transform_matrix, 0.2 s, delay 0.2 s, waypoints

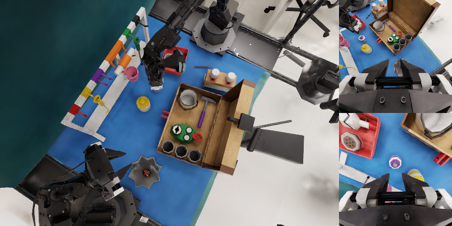R 112 -85 100, 1 1 -100, -61 79 1, 34. L 1 254 281, -35 -62 -70, -87 49 0, 31. Camera -118 201 891, 12 -22 -97, -87 -49 0
right matrix: -0.790 -0.613 0.005 0.112 -0.613 0.790 0.012 -0.085 -0.011 0.006 -1.000 0.100; gripper: 0.034
left matrix: -0.344 -0.870 -0.353 0.001 -0.611 0.493 -0.619 0.254 0.713 0.003 -0.702 0.281; gripper: 0.031

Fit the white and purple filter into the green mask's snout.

right matrix: -0.798 -0.602 0.004 0.111 -0.602 0.798 -0.001 -0.086 -0.003 -0.004 -1.000 0.066
left matrix: -0.355 -0.866 -0.353 0.001 -0.612 0.500 -0.613 0.254 0.707 -0.002 -0.707 0.281; gripper: 0.032
